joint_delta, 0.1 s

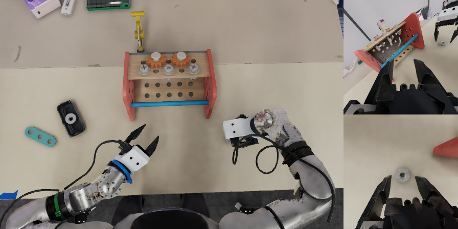R joints -58 -78 71 10 23 -7 64, 255 -200 24, -6 40 -91, 99 15 0, 53. L joints -17 65 -41 -56 -37 27 29, 246 42 129, 78 -57 -25, -62 -70 -36, 43. Camera 103 -6 847, 26 -1 -97, -2 -100 1

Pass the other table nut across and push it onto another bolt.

R504507503503497499497501 L500500500500500500500501
